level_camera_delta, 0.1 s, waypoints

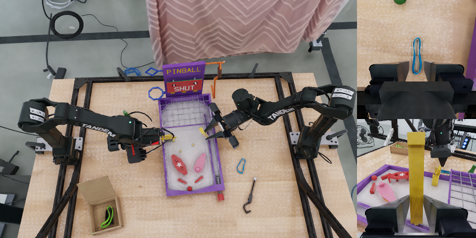R 90 899 362, -86 33 -39, -44 -8 90, 22. L -185 953 360, -4 96 27, 99 0 16, 26. Camera 997, -2 90 43, 100 2 0

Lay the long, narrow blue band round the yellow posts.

R500500500501500499497 L500526508500501500501
